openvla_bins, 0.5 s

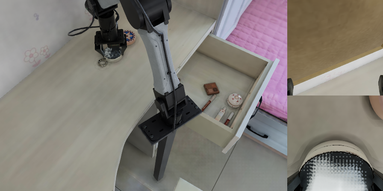R -123 -171 941, 2 53 85, 99 -10 4, 72. L -529 -14 481, -48 -31 82, 83 -46 30, 98. Camera 946, 0 -53 -85

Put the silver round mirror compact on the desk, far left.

129 128 129 130 129 127 81 128 128 128 128 128 128 255
